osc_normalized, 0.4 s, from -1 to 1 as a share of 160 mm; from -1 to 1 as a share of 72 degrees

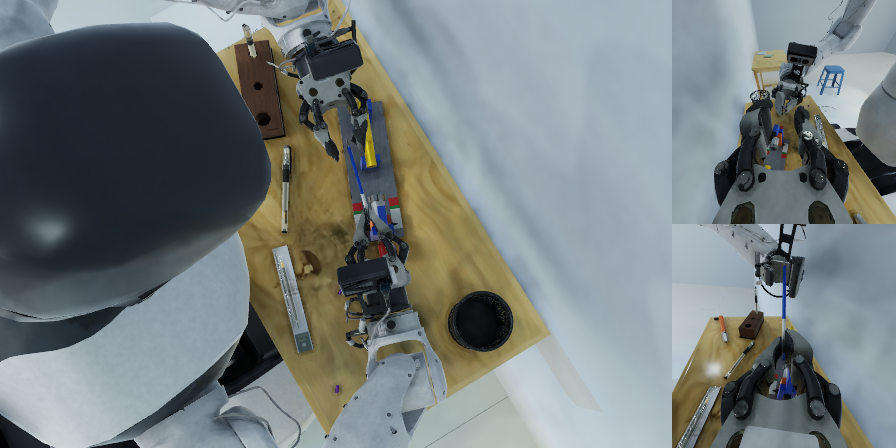R 299 -43 180, 31 95 5, 94 -31 16, 4. L 315 41 239, -18 -98 1, -98 18 0, 28. Camera 155 -197 1359, 8 14 -99, 86 -51 0

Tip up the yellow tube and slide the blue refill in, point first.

[-0.057, -0.143, -0.148, -0.153, -0.069, -0.038, 1.00, 0.098, 0.138, -0.132, 0.262, -0.076, -0.025, 0.53]
